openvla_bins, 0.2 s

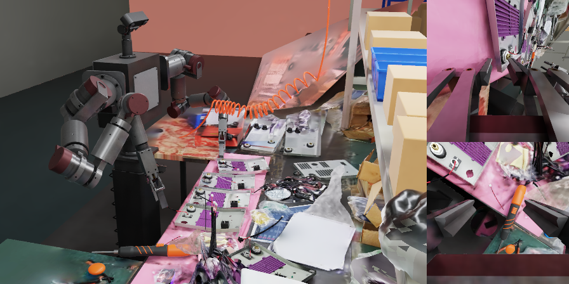R -170 208 1513, 29 93 22, 33 12 -94, 83. L 39 69 2199, -5 81 -58, -3 -58 -81, 31. Camera 855, 0 -94 -34

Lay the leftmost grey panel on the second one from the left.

128 128 128 128 128 128 255 128 129 129 128 128 128 91
